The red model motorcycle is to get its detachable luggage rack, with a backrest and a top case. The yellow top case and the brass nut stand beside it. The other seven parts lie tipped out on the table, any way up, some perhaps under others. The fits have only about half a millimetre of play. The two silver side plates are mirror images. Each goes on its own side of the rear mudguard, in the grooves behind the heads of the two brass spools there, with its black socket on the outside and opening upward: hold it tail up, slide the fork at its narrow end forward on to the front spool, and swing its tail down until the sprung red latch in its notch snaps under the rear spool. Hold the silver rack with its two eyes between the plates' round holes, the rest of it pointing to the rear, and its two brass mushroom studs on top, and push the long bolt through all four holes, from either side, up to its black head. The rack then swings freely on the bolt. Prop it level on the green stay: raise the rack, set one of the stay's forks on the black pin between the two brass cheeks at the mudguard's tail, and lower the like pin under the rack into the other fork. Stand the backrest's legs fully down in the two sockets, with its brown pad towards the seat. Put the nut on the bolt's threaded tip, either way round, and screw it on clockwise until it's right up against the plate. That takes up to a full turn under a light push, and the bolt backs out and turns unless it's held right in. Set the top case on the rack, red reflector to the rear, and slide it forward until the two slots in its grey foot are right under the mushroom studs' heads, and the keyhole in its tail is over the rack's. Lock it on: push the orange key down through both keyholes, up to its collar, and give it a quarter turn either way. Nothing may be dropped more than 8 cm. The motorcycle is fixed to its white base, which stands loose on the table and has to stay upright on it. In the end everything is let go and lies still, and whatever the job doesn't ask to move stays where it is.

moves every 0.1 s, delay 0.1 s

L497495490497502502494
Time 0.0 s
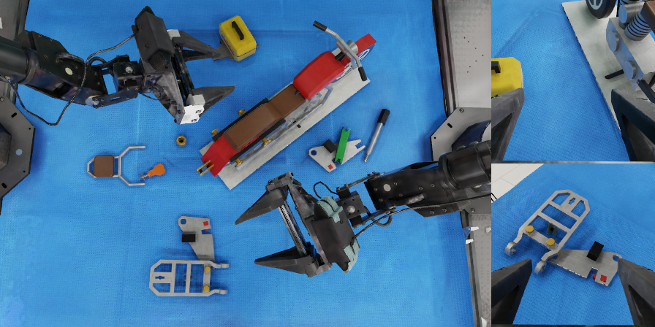C579 R504643245412533465456477587065 L499646317589533532535495407066

L494489481495504503494
L489477466492507505486
L486470457489508506489
L484467448489510508482
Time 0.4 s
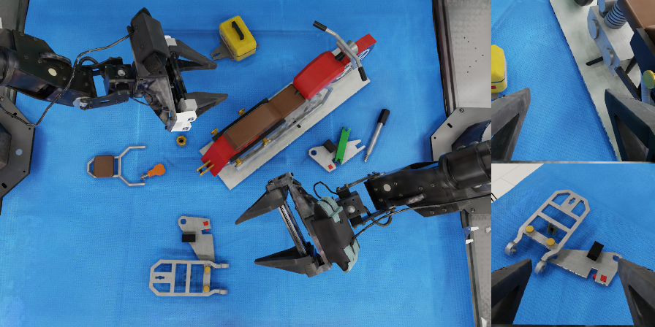C579 R504643245412533465456477587065 L495642308588542522530488405050

L483467444489511510488
L485473440490512513484
L488477438491513514490
L493484435493513517488
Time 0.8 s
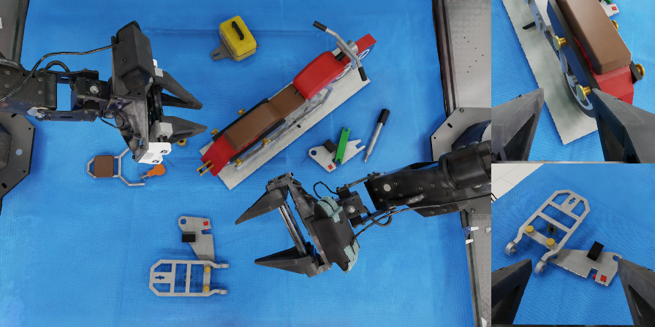C579 R504643245412533465456477587065 L489635289583556506520480404033

L494489434494513519493
L496498436499514521494
L497504437501513522500
L498512437503512523500
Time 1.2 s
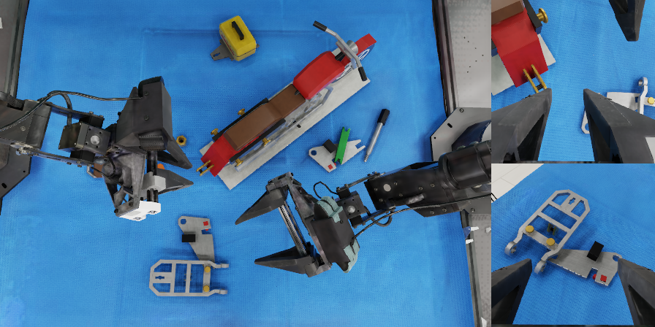C579 R504643245412533465456477587065 L484636263562577488509478403022

L498516438505511523500
L500520439507510522500
L503522440508509521500
L505522440509508518500
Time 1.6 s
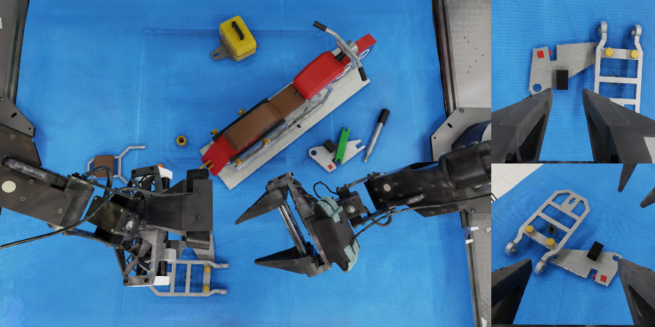C579 R504643245412533465456477587065 L482644244538591488502486401022

L505523440510507517500
L505524449510505513500
L504527459509504511500
L506521475505502505500
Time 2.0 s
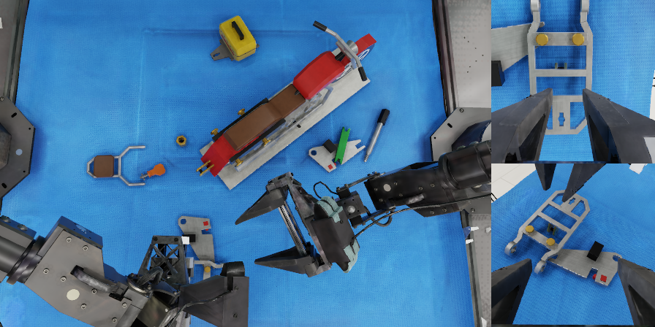C579 R504643245412533465456477587065 L481657224515599498494499400022

L510514487501500500500
L510503494499499497500
L509496497499499497500
L507492498
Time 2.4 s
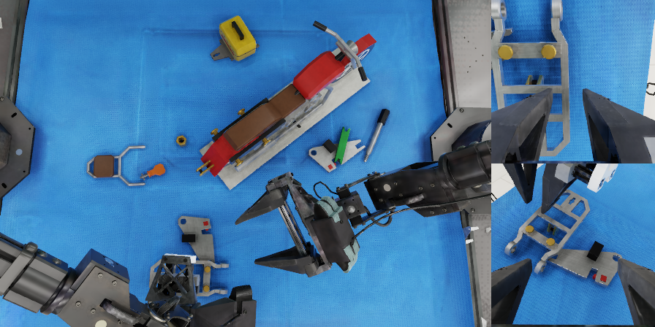C579 R504643245412533465456477587065 L482662221513599500493501400022

L507492497
L507492497
L507491497
L505493498
L503495499
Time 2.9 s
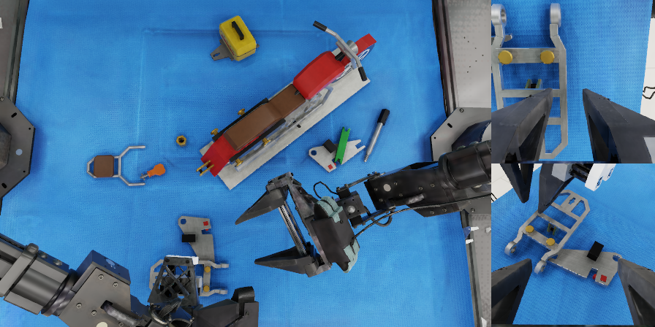C579 R504643245412533465456477587065 L483661221514599500494501400022

L501496500
L501497500
L501497500
L501498500
L501498500
L500498499
hold
L501498500
L501498500
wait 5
R508502507505500496500 L498498510497500501500
R516504515509500493500 L497495519494500501500
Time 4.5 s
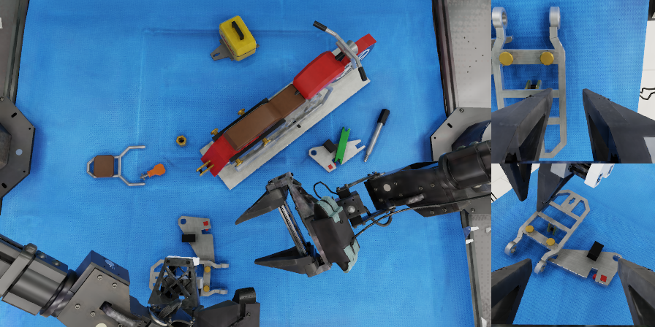C579 R505644245413535465456476586065 L483660220515599498494499400022

R529504526516499488493 L494493536491498500500
R538504534521499485493 L491494548489497500500
R545506539524498482491 L489492555487495498504
R549508542525498480494 L487491558486493496500
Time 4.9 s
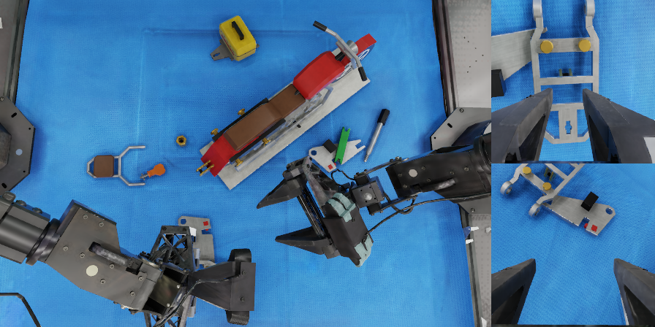C579 R517647256422557475449464578057 L482655233517597485495486401022

R551510544527497479492 L489501547488493495505
R552510544527497478494 L491512536491494495500
R552511544527497475492 L494522518495496498500
R552510544526497473494 L497525508498497500500
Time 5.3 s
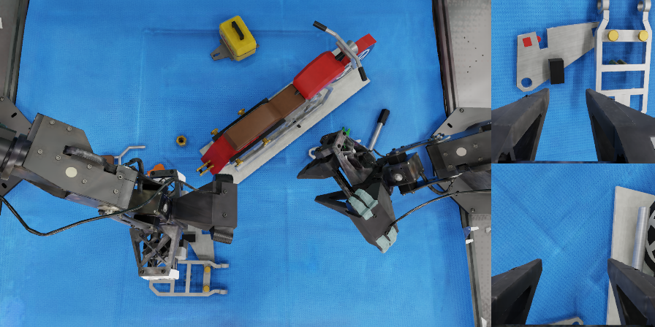C579 R535650271441581495435456562047 L481654247526593475500475403027

R551511543525497470492 L498520503
R549510542524497469495 L496518503500500503500
R544507538522498468493 L494515503501500504500
R539505535521498468495 L494515503501500504500
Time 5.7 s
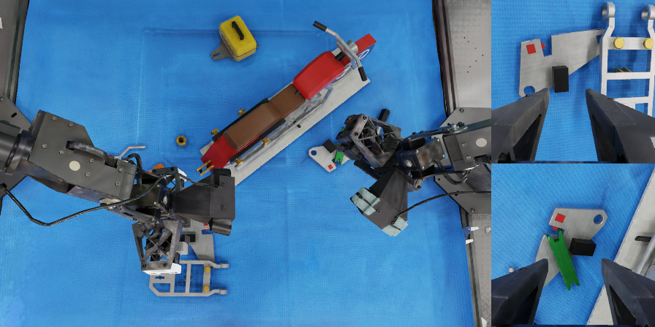C579 R553655285475595519418468547038 L482655246528592474500473404027

R535504533519499467494 L494515504501500504500
R534504531518499466500 L494515503501500504500
R531507530516501467495 L495511503501500503500
R528511529514502469500 L497506502
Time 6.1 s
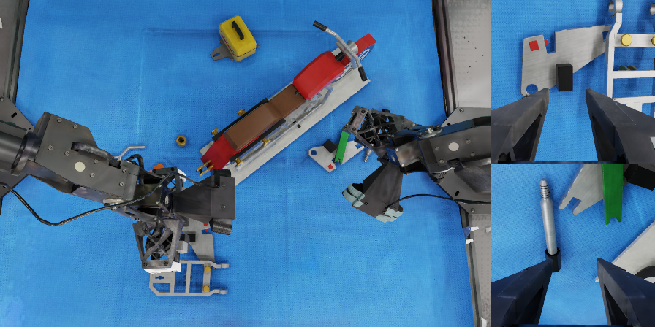C579 R566658296513591540409495541032 L480658247526593475501474403027

R519513522509501480500 L499503501
R510514516504499490500
R504510508501499497500
R504505504
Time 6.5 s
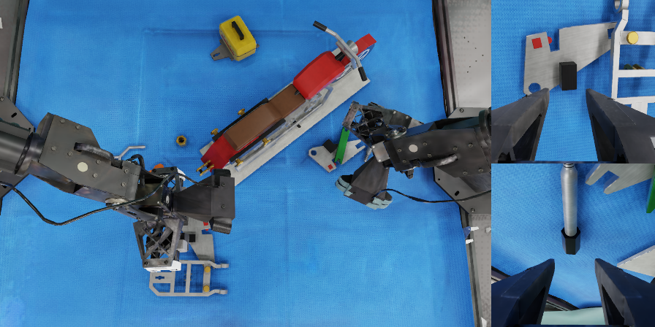C579 R571662302527585545409506542030 L480659247525594475501474403027

R504502502
R504501502
R504501501
R504501501
R503500501
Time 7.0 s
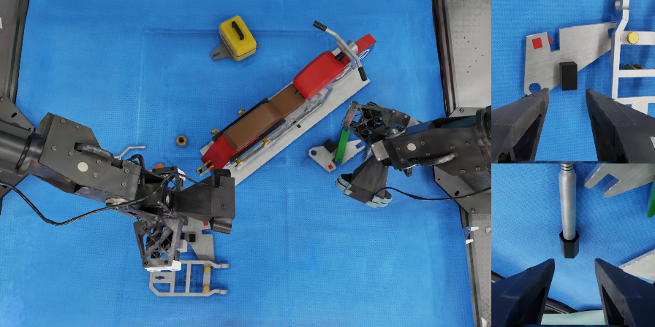C579 R571663302527585545409506542030 L480659247525594475501474403027

R502500501
hold
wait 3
L503494490505502503500
L506490480509505506500
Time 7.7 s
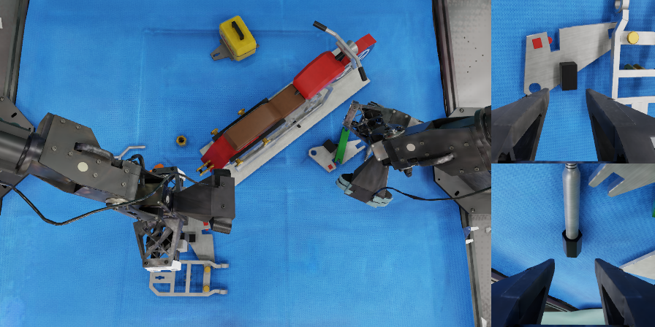C579 R572663303528584546409507542030 L480659248523594477502476403027

L510488465518508507493
L513489457526508507493
L511499468519507503495
L510507482510504500500
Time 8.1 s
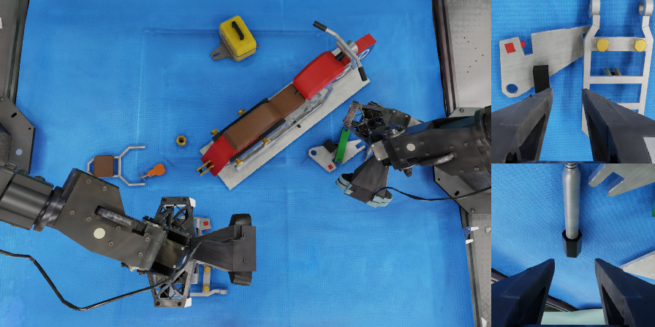C579 R572663303528584546409507542030 L482658236513599498494498400021

L509505495503501498500
L507500499
L505496498
L505496497
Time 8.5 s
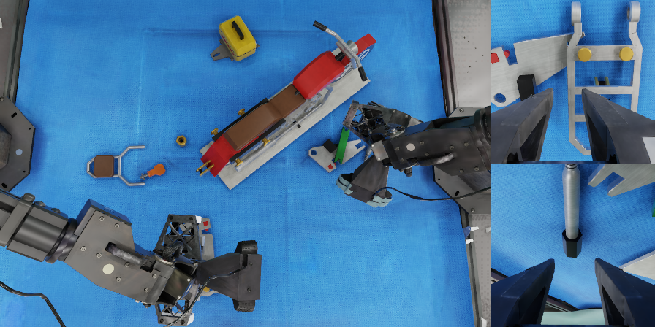C579 R572663303528584546410507542030 L483660236513599501493501400020

L504496497
L505495497
L503496497
L502497498
